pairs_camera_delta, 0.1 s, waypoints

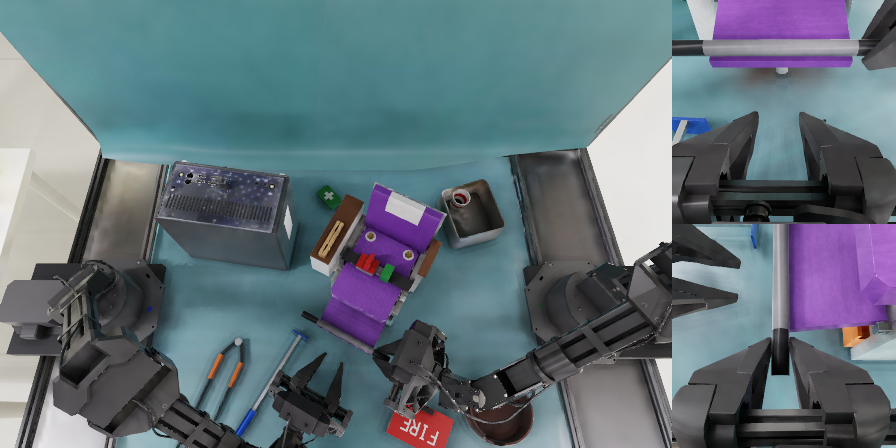R 85 244 753, -65 -3 76, 47 -80 37, 12. L -9 266 779, 45 -64 62, 88 44 -19, 31. Camera 860, 0 -42 -91

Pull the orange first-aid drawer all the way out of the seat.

R: position x=+1 y=-19 z=-36 rotation rx=+0.9 ry=-2.2 rz=+0.9 grip=-5 | L: position x=+1 y=-1 z=-6 rotation rx=-0.5 ry=+0.3 rz=-0.4 grip=+1
